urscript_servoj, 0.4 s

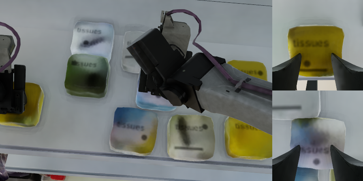R joints 46 100 65 -27 25 44, 311 -68 76, 60 0 -80, -7 -100 -5, 55. L joints -10 66 35 -25 -4 -5, 258 274 75, 56 -3 -83, -6 -100 0, 55. Camera 18 9 705, 39 -3 -92, 2 -100 4
servoj([0.7948, 1.7521, 1.1365, -0.4680, 0.4418, 0.7646]) # right
rq_move(94) # right
servoj([-0.1682, 1.1565, 0.6120, -0.4401, -0.0623, -0.0944]) # left
rq_move(94) # left

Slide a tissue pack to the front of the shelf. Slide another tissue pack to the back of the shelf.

servoj([0.6333, 1.6199, 0.9145, -0.3943, 0.3303, 0.5502]) # right
rq_move(93) # right
servoj([-0.2434, 1.0606, 0.5274, -0.6040, -0.0840, -0.1736]) # left
rq_move(93) # left
